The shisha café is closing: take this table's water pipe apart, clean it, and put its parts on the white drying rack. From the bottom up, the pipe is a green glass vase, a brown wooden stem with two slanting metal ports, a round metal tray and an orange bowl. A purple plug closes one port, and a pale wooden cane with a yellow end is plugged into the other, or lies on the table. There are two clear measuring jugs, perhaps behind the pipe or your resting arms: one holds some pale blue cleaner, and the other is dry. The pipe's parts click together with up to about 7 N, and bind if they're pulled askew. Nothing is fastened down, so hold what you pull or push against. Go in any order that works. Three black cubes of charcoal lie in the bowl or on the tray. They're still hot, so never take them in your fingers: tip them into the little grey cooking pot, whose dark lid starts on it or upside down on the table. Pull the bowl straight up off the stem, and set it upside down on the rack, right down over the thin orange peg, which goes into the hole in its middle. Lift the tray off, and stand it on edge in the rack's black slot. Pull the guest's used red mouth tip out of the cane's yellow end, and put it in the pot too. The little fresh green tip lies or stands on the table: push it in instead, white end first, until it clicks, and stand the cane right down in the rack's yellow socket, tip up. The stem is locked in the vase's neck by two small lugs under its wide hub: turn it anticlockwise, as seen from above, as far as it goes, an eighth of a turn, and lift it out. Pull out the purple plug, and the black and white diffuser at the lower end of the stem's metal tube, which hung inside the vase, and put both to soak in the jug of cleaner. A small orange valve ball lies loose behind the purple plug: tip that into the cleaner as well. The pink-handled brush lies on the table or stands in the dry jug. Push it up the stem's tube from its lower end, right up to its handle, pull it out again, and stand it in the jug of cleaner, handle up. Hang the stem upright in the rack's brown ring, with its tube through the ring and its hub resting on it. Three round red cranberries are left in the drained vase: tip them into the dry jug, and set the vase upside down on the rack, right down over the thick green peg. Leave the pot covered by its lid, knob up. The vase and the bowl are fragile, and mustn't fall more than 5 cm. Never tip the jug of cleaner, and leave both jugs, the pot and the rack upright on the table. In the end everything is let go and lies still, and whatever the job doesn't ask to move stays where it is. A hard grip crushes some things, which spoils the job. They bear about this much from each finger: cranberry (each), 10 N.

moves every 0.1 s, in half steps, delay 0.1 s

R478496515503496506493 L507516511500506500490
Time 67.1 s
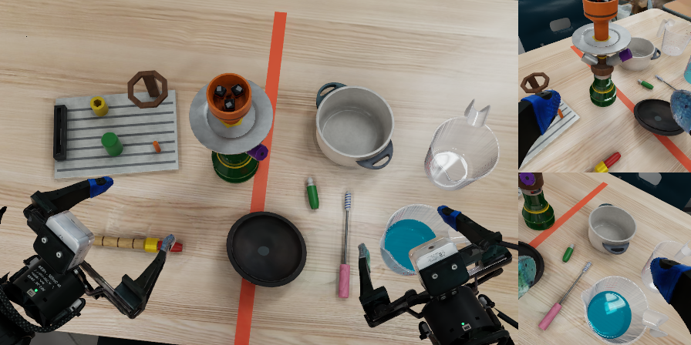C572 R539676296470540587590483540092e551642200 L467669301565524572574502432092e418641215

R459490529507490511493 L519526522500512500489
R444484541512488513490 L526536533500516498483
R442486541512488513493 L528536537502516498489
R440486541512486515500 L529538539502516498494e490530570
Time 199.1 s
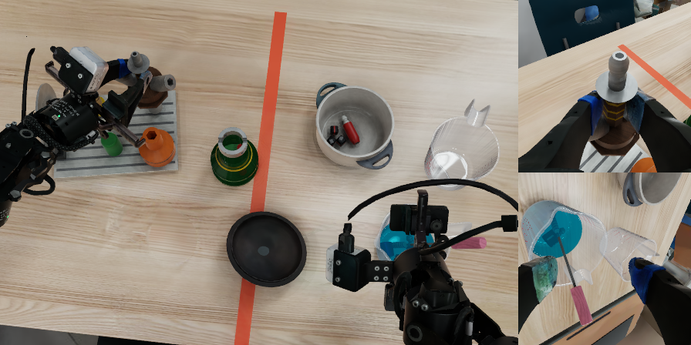C572 R542691297504582557505442582058e574635228 L461689354563529572575501434019e418642274

R463506526496506537505
R459504529498506536500
R457506529496506537500
R455508529494506537500
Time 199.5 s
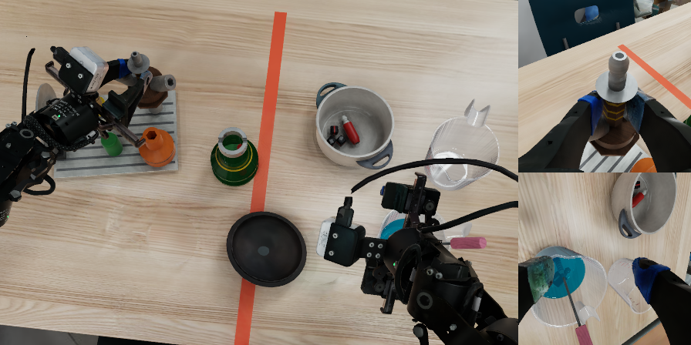C572 R533692302484582555522449583063e572638231 L461689354563529572575501434019e418642274

R453508532496506537500
R449510530496506539500e485522526
R447512530494506539500e483522528
R447514532494506537500
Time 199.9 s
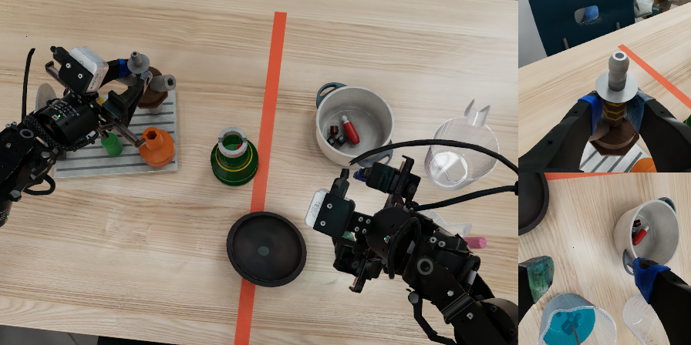C572 R524693308465577553538460583063e568643235 L461689354563529572575501434019e418642274

R443514533494506537500
R443514533494506537500
R441514533494504537500
R441514533494506539500
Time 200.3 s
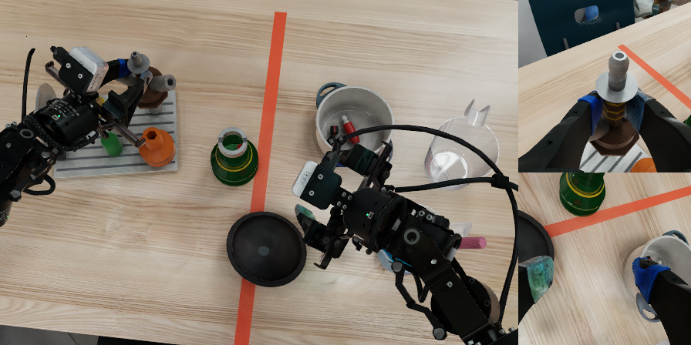C572 R512695316448567553551474582063e563649240 L461689354563529572575501434019e418642274

R466510518495504523500e487508526
R472510515494502519500e489502525
R468508522499502522500
R466512522497504523500
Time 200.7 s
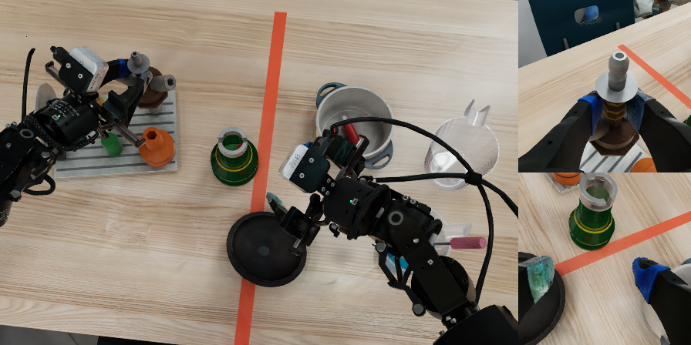C572 R505697320438557553556486581063e558651245 L461689354563529572575501434019e418642274

R477506511497502512500
R483504508497502510500
R479502510497502512500
R477504509497502512500e492498519
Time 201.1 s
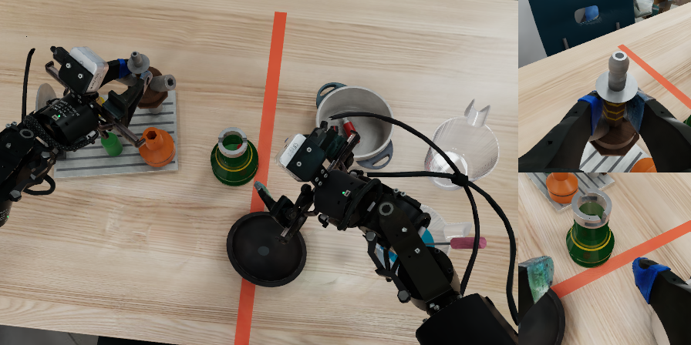C572 R501698323434553553559492580063e555653248 L461689354563529572575501434019e418642274

R481504508499500510500e498496518
R487504508499500508500
R487504508497502508500
R483502506497502510500
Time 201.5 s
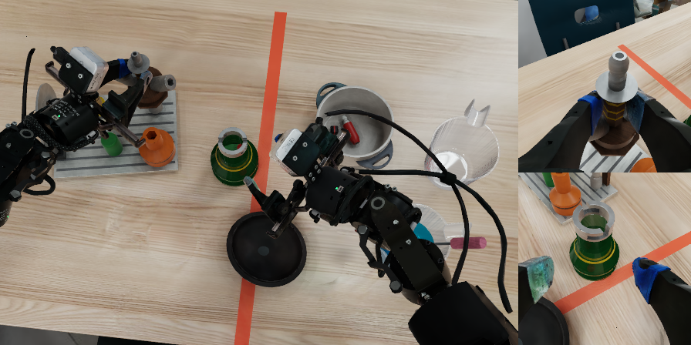C572 R498699324431549553560497580063e553653251 L461689354563529572575501434019e418642274

R485502506499500508500
R490502503
R496500500
R496498498
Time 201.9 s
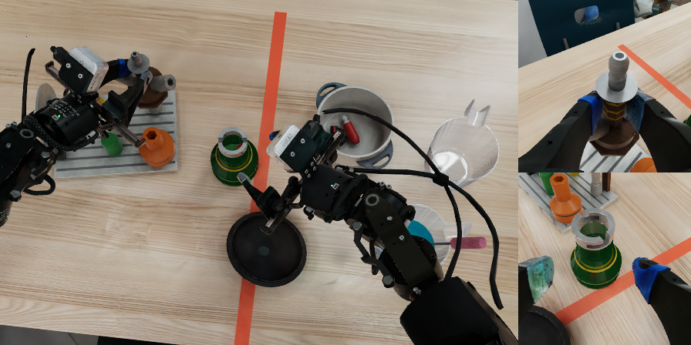C572 R497699325430547554560499580063e551653252 L461689354563529572575501434019e418642274

R496500498
hold
hold
R496498498
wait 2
R487510510 L500500500500500500520
R472520521502500498500 L500500500500500500520
R469522526 L500500500500500500515
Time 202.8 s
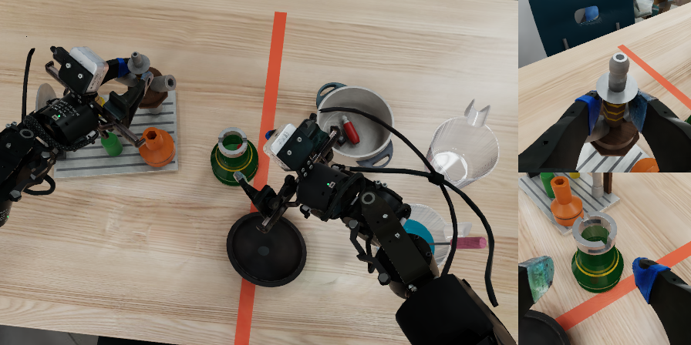C572 R493700327429546553559500580063e549654254 L461689354563528572575501434036e418642274

R474520523
R482518520 L484496488
R484514516 L471488473498498500500
R493508509500502500462 L461488462
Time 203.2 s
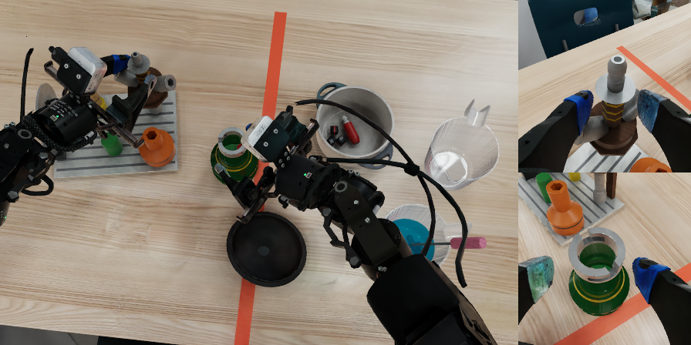C572 R488703330429546553559500581063e543654258 L460687352564528572575501434037e416641272

R500504504500502500462 L463488462
R504502502500500498476 L479494476
R502502502500500498487e507494505 L491498491
R502500502502500498486
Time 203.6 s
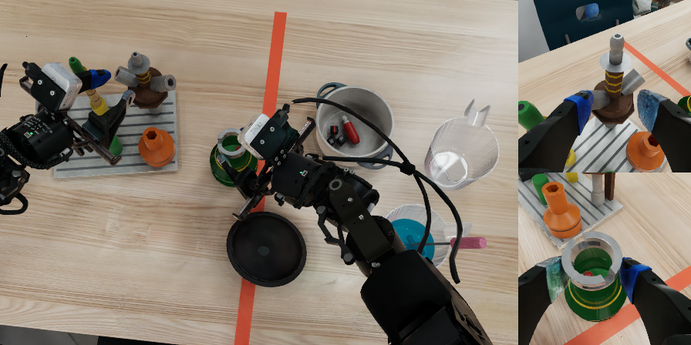C572 R487704331429546553559499581040e542654259 L455686347563529572575501434037e411638268

R504502500500500498486
R512480499500502498490 L496502500
R520456500498504496490 L496500500
R537442506501504488490
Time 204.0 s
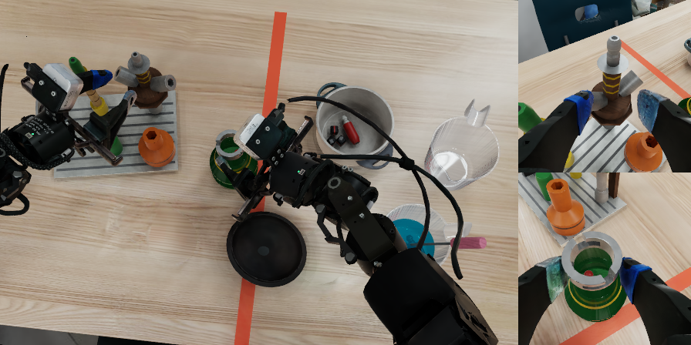C572 R490702329431551552559499580040e545653259 L455686347563529572575501434037e411638268

R543438509504500479490
R542440515508502481490
R546444513506502479490
R549446506503500475490
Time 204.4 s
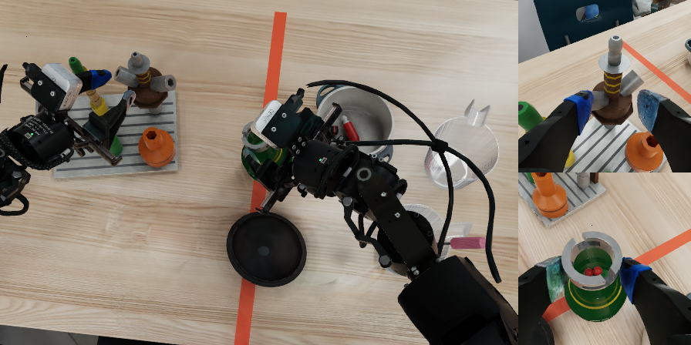C572 R499694330441562552559489580040e554650256 L455686347563529572575501434037e410638268

R545452509504500479490
R543454507504500479490
R553458502501500474490
R545462505502500480490
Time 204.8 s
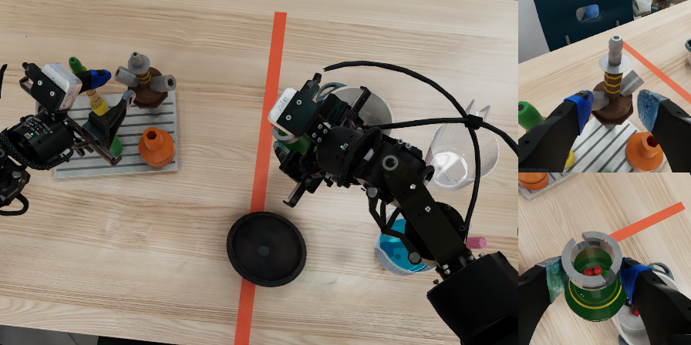C572 R511688330455573552555477580040e560646256 L455686347563529572575501434037e410638268

R545464505501500478490
R554470498501500472490
R544474501501500478490
R546480499501500478490e525470503
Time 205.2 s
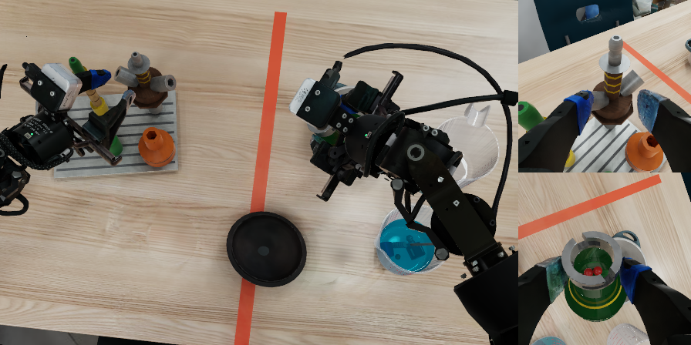C572 R522683331470580553552467579040e564641256 L455686347563529572575501434037e410638268

R558484495501500470490e527466503
R548488496499502476490
R546492495499502478490
R558492495499500472490
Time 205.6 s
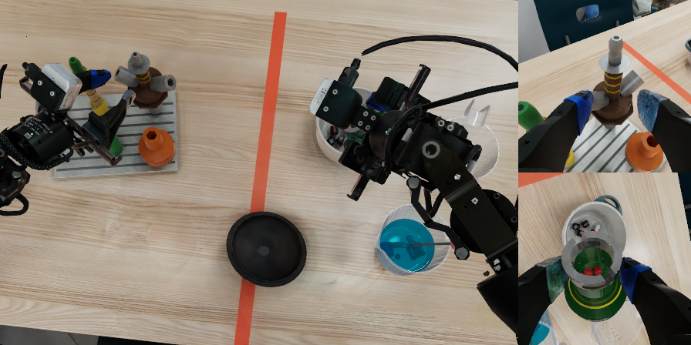C572 R531681330483584552546460579040e568637256 L455686347563529572575501434037e410638268

R554494496499500474490
R552498498501502476490
R560502495499502472490
R556502494497502474490
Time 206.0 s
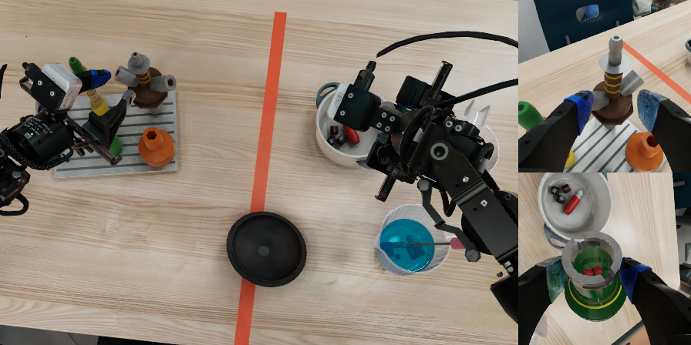C572 R543681329502586552538452579040e570635255 L455686347563529572575501434037e410638268

R556504498499502474490
R566510498499502470490e512478501
R556508498499502476490e512478503
R558510497499504476490
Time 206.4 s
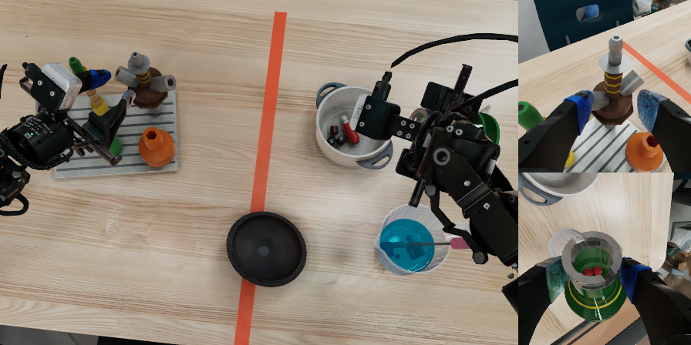C572 R555684328518585549528448580040e571632255 L455686347563529572575501434037e410638268

R564514501501504470490
R556512500501504476490
R552518500499502476490
R552524500497502474490
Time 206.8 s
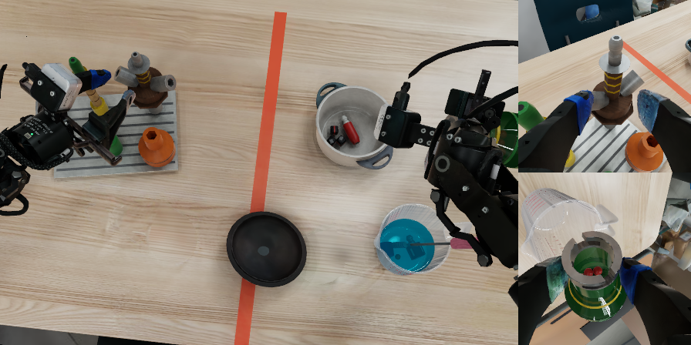C572 R565686328532580550519442580040e572632255 L455686347563529572575501434037e410638268

R554524498497504476490
R538518500500502482490
R530514501500500484490
R528510499501500488490
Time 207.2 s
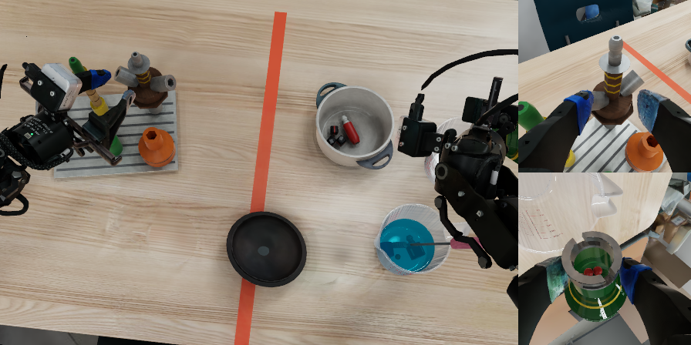C572 R575690328545575548511441580040e571632256 L455686347563529572575501434037e410638268

R522508499499502490490
R520506500499502492490
R516504500501502492490
R516502502501500492490
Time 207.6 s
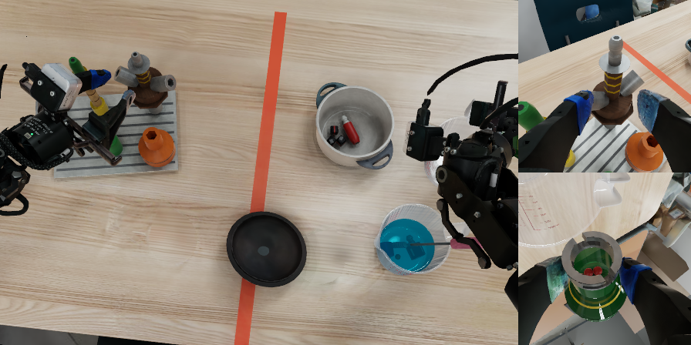C572 R578692328550573547508442581040e570633256 L455686347563529572575501434037e410638268

R516504500501500492490
R516504500501500492490e494510499
R510502501e496510496
hold
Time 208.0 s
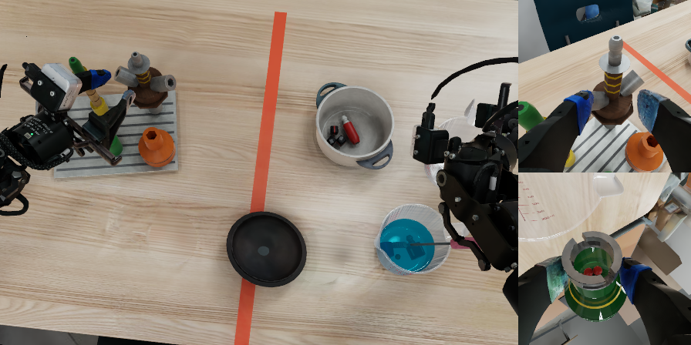C572 R581693327553571547505442581040e570634256 L455686347563529572575501434037e410638268

R502498504
R502496504
R502496504
R500496504
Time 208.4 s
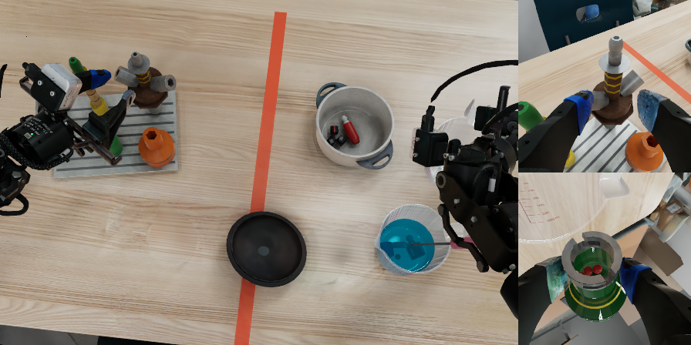C572 R581694327553571547505442581040e570635256 L455686347563529572575501434037e410638268

R500496502
hold
hold
hold
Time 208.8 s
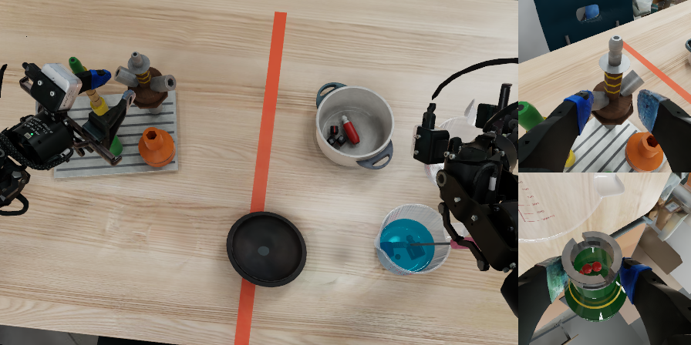C572 R581693328553570548505441581040e570635256 L455686347563529572575501434037e410638268

hold
hold
hold
hold
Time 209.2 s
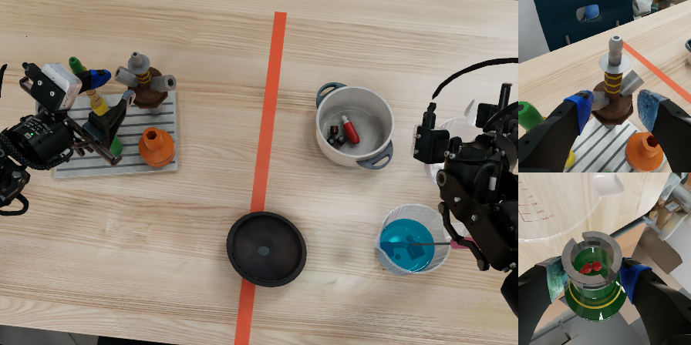C572 R581693328553570548505441581040e570635256 L455686347563529572575501434037e410638268

hold
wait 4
R498498500502498486490
R496496502506494469490
R490496503506490463490
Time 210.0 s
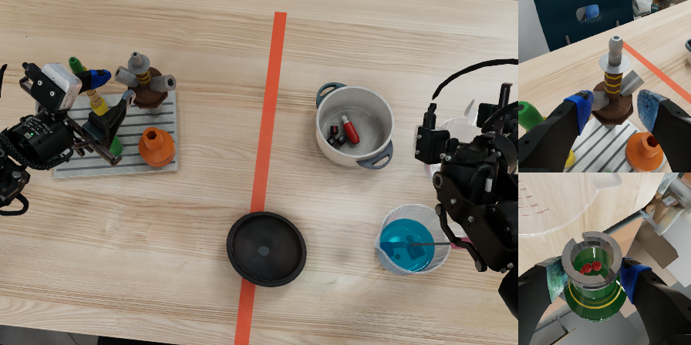C572 R582691328560562550498438579040e568636257 L455686347563529572575501434037e410638268

R490498499504492463490
R496492498504494461490e474532499
R496492498501496460490e471536497
R496494496502498462490
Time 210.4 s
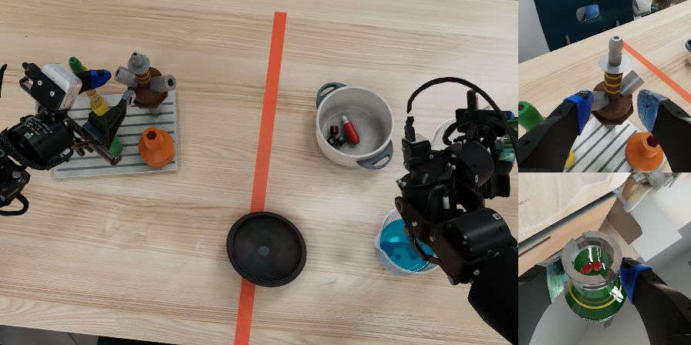C572 R580690329572542556477439576040e564640258 L455686347563529572575501434037e410638268

R496494496500498462490
R496488496499500458490
R492492497497502458490e458532503
R492494497497502458490e452534502
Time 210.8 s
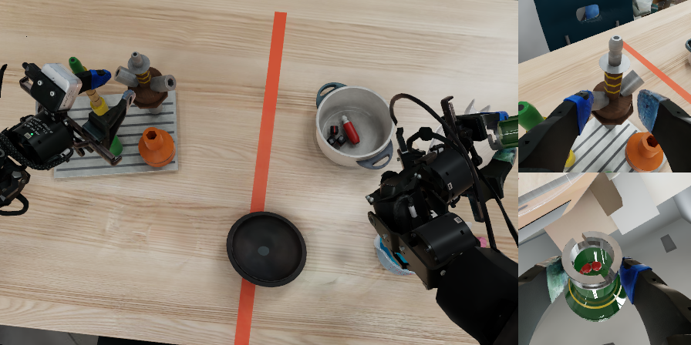C572 R579687330580519557459448575040e557645260 L455686347563529572575501434037e410638268

R495496491496506462490
R495492493495508460490
R492488497497508458490
R494494499497504474490
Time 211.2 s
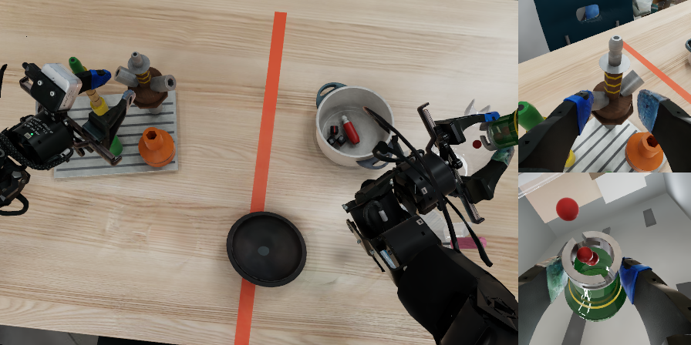C572 R577686328585498553451461578040e549650262 L455686347563529572575501434037e410638268

R502496498497502490490e487508495
R502496500e499506492
R503504494
R500504496
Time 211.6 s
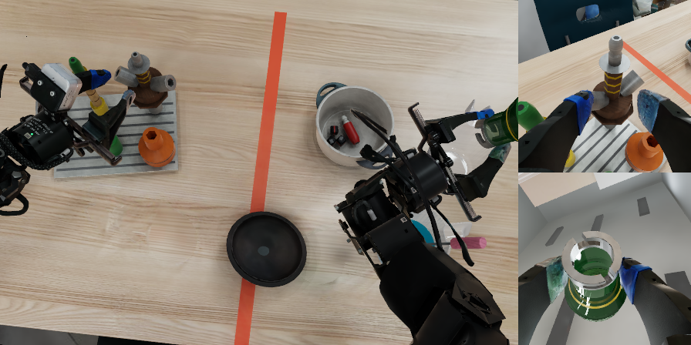C572 R577685329585495553449463578040e545651263 L455686347563529572575501434037e410638268

R500504496
hold
hold
hold
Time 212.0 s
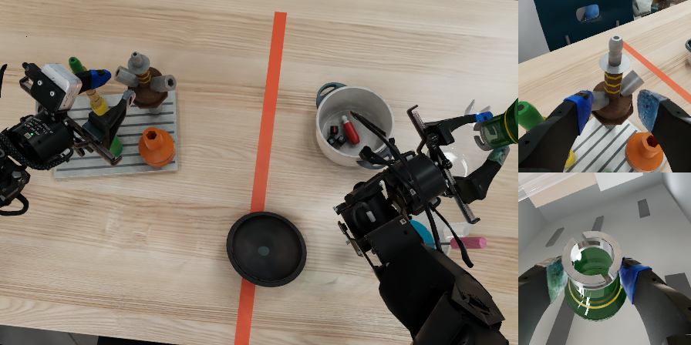C572 R576686328585496553450464578040e545651263 L455686347563529572575501434037e410638268

hold
hold
hold
R490486501500496500490
R478472501500494502490
